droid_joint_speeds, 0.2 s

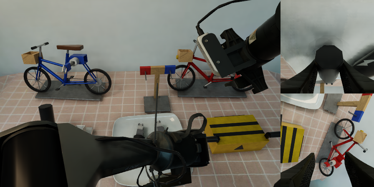R joints 20 85 -80 -6 59 -92, 359 -186 255, 49 9 -87, 79 38 49, 51. L joints -64 122 -85 36 54 85, 282 -49 37, 49 8 -87, -15 99 1, 36. Camera 15 16 541, 70 1 -72, 0 -100 -2

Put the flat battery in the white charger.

[0.00, 0.00, 0.00, 0.00, 0.00, 0.00, 0.48, 0.07, -0.26, -0.06, -0.14, 0.17, 0.10, 1.00]
